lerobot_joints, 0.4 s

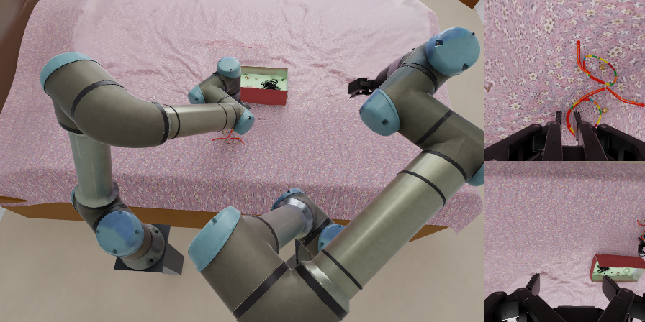R joints 45 -127 112 -95 -71 -41, 371 -362 411, 47 1 -88, -2 100 1, 87. L joints 49 -67 107 -131 -90 -80, 513 36 39, 0 0 -100, -63 77 0, 19. Camera -159 -45 1004, 46 2 -89, 6 -100 0
{"right_j1.pos": 45.2, "right_j2.pos": -127.3, "right_j3.pos": 111.5, "right_j4.pos": -95.1, "right_j5.pos": -70.7, "right_j6.pos": -41.5, "right_grip.pos": 99, "left_j1.pos": 48.9, "left_j2.pos": -67.2, "left_j3.pos": 107.2, "left_j4.pos": -130.6, "left_j5.pos": -90.3, "left_j6.pos": -79.6, "left_grip.pos": 21}

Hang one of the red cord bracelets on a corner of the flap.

{"right_j1.pos": 45.2, "right_j2.pos": -127.3, "right_j3.pos": 111.5, "right_j4.pos": -95.1, "right_j5.pos": -70.7, "right_j6.pos": -41.5, "right_grip.pos": 99, "left_j1.pos": 48.9, "left_j2.pos": -67.2, "left_j3.pos": 107.1, "left_j4.pos": -130.7, "left_j5.pos": -90.3, "left_j6.pos": -79.6, "left_grip.pos": 21}
